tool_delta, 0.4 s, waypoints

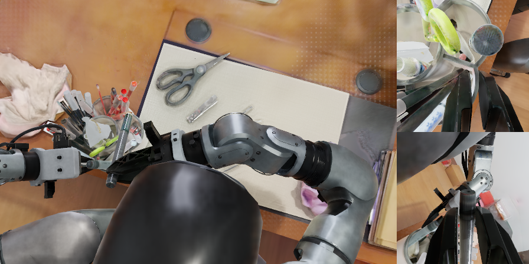R -114 448 17, -94 22 -26, -33 -75 58, 14. L -216 623 38, 61 79 7, 6 4 -100, 7. Camera 705, 0 99 16, 100 0 0

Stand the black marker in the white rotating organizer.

R455552527443524576486 L500500500500500500498
